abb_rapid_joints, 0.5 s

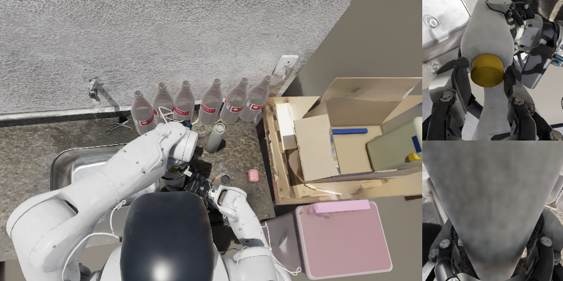R joints -100 -60 79 -128 -59 -35 19, 335 -34 135, 48 88 -6, 88 -48 1, 84. L joints 107 95 -138 -87 -87 28 -66, 330 -38 285, 1 -1 -100, -33 -94 1, 38. Camera 102 -21 1194, 32 -15 -94, -8 -99 13
T_ROB_R: MoveAbsJ [-100.2,-60.3,79.5,-127.9,-58.8,-35.1,18.6], vmax, fine, tool0;
T_ROB_R: g_MoveTo 84.3;
T_ROB_L: MoveAbsJ [107.3,95.0,-138.1,-87.5,-86.8,28.4,-66.5], vmax, fine, tool0;
T_ROB_L: g_MoveTo 37.6;

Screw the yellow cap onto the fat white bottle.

T_ROB_R: g_MoveTo 44.8;
T_ROB_L: MoveAbsJ [107.9,94.5,-138.7,-87.3,-82.2,21.5,-68.0], vmax, fine, tool0;
T_ROB_L: g_MoveTo 0.0;
